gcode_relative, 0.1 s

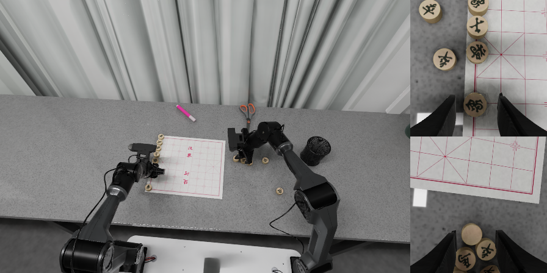R 389 -62 64, 8 36 -93, 99 10 13, 36. L 296 282 53, 46 -2 -89, -4 -100 0, 36. Camera -116 43 905, 56 3 -82, 6 -100 0

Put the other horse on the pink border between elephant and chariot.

T1 G91 G1 X0.0 Y0.0 Z0.0 A0.0 B0.0 C0.0 S35.8
T2 G91 G1 X0.0 Y0.0 Z0.0 A0.0 B0.0 C0.0 S36.5
